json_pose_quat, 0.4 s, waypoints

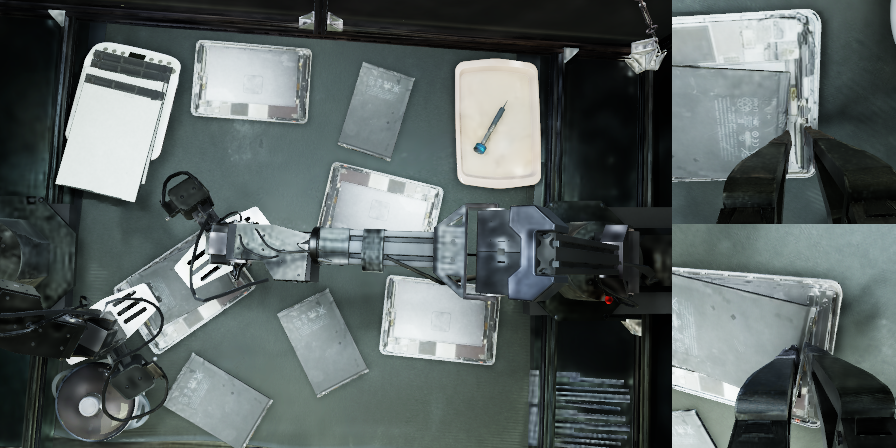R 11 141 27, -3 33 -94, 61 -74 -28, 2. L -84 278 20, -1 -2 -100, -56 83 -1, 9. Camera 6 -12 840, 7 -6 -100, 0 -100 6
{"right": {"position": [0.011, 0.141, 0.027], "rotation": [0.162, -0.932, -0.321, -0.039], "gripper": 0.002}, "left": {"position": [-0.084, 0.278, 0.020], "rotation": [0.010, 0.293, -0.956, 0.008], "gripper": 0.009}}

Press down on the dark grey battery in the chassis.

{"right": {"gripper": 0.001}, "left": {"position": [-0.076, 0.275, 0.017], "rotation": [0.005, 0.298, -0.955, 0.006], "gripper": 0.024}}
